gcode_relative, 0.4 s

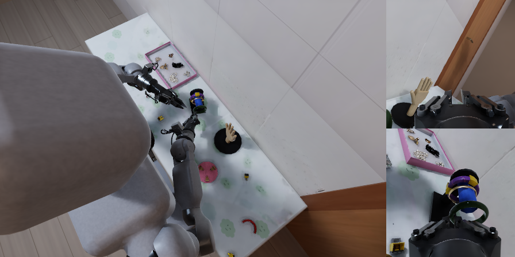R 402 242 77, 64 59 -50, 75 -33 57, 7. L 324 225 256, 34 -94 -4, -82 -32 48, 17. Camera 107 -174 1105, 21 31 -93, 83 -56 0

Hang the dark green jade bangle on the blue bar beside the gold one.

T1 G91 G1 X7.3 Y19.2 Z0.3 A0.0 B0.0 C0.0 S0.0
T2 G91 G1 X0.0 Y0.0 Z0.0 A0.0 B0.0 C0.0 S18.3
